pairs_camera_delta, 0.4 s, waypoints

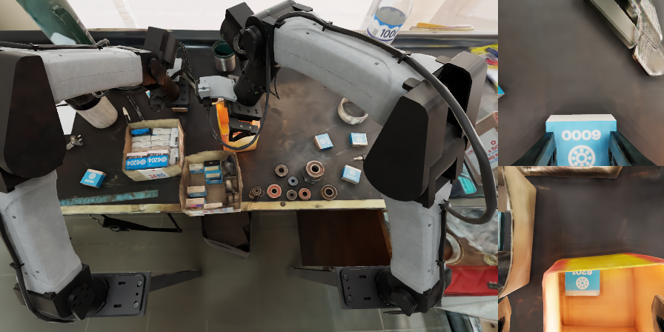R -45 -110 527, -42 43 80, -15 -90 40, 97. L -212 -196 662, -1 -1 100, 100 0 1, 37. Camera 548, 2 -41 -91

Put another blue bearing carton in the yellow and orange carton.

R: position x=+30 y=+1 z=-22 rotation rx=-0.1 ry=+0.1 rz=+0.1 grip=-10 | L: position x=+21 y=-7 z=-40 rotation rx=-0.2 ry=-0.4 rz=+0.4 grip=-4
